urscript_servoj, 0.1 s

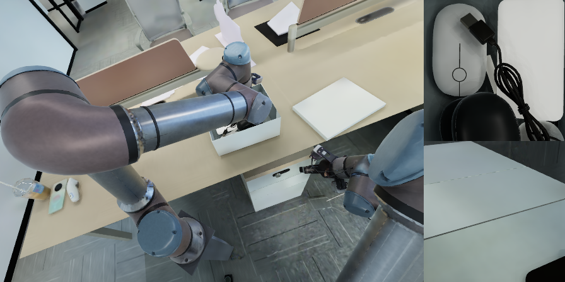R joints 89 -45 124 -169 -49 -38, 487 10 146, 3 66 -75, -62 60 50, 0. L joints 73 -79 113 -126 -83 30, 546 292 371, 9 8 -99, 72 69 12, 73. Camera 88 -1 1012, 35 45 -82, 49 -84 -25
servoj([1.5562, -0.7941, 2.1570, -2.9450, -0.8495, -0.6641]) # right
rq_move(255) # right
servoj([1.2745, -1.3872, 1.9676, -2.2066, -1.4546, 0.5212]) # left
rq_move(44) # left

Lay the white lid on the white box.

servoj([1.5344, -0.8508, 2.1982, -2.9147, -0.8501, -0.6900]) # right
servoj([1.2745, -1.4172, 1.9379, -2.1479, -1.4546, 0.5204]) # left
